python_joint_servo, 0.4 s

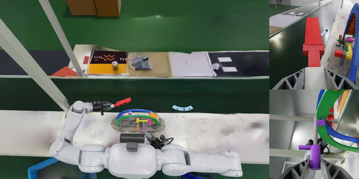R joints 80 5 -163 -139 121 -32 42, 204 -64 250, 70 71 1, 5 -3 -100, 13. L joints 75 -33 -66 -81 -42 0 -66, 425 192 183, 27 -90 -33, -95 -30 4, 26. Camera -124 -32 1317, 53 4 -85, 3 -100 -2
right.servo_j([1.395, 0.084, -2.838, -2.425, 2.109, -0.554, 0.734])
right.gripper.move(0.013)
left.servo_j([1.303, -0.585, -1.146, -1.410, -0.736, -0.005, -1.158])
left.gripper.move(0.026)

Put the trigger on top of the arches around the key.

right.servo_j([1.331, 0.215, -2.763, -2.402, 2.062, -0.535, 0.656])
right.gripper.move(0.000)
left.servo_j([1.260, -0.595, -1.132, -1.458, -0.725, 0.050, -1.159])
left.gripper.move(0.000)
